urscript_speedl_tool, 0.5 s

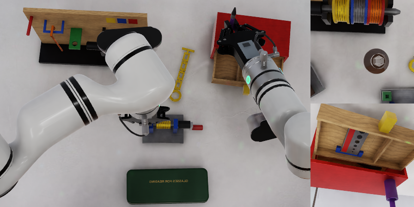R 145 786 366, -19 55 81, -97 1 -23, 8. L -19 845 196, 0 100 2, 100 0 -1, 10. Camera 916, 0 96 26, 100 0 0

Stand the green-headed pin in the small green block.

speedl(in_tool([0.003, -0.001, -0.006, -0.01, -0.20, 0.01]), a=5) # right
rq_move(255) # right
speedl(in_tool([0.001, 0.000, 0.000, 0.00, 0.00, 0.00]), a=5) # left
rq_move(244) # left
